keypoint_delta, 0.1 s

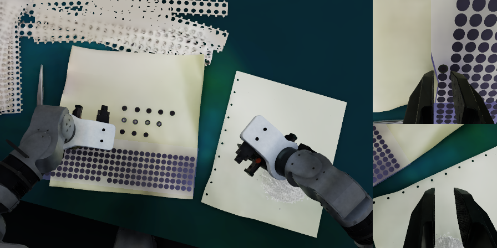R 109 778 103, -50 77 40, 64 1 77, 18. L -213 848 117, 0 100 -1, -11 -1 -99, 15. Camera 864, 0 98 17, 100 0 0

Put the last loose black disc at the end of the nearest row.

R500500500497500496503500503 L500502500502500514499500486
